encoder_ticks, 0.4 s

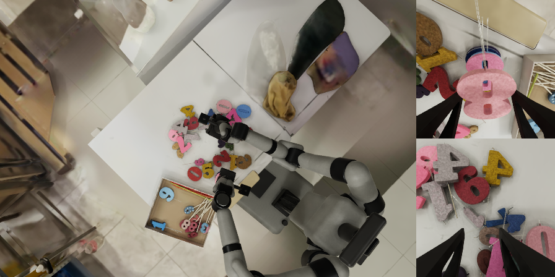R joints -22 -14 -11 -91 1 85 2, 598 -24 66, 50 16 -85, 28 -96 -1, 47. L joints -90 48 -93 -96 -13 -30 -62, 387 138 104, -2 3 -100, -32 95 3, 64. Camera 517 95 1366, 3 -5 -100, -78 -63 0
1799,1885,1920,1008,2059,3014,2066,47,1027,2591,991,956,1902,1710,1348,64

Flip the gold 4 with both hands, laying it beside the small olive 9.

1796,1884,1923,1012,2060,3014,2067,48,1026,2590,990,950,1897,1712,1353,24
